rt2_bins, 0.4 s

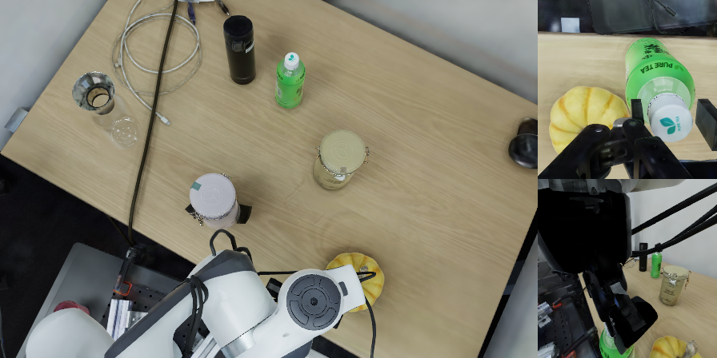R 220 -244 199, 1 0 -100, 11 99 0, 45. Camera 181 -193 1230, 23 8 -97, 35 -94 0

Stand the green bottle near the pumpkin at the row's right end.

0 127 129 131 128 126 129 254
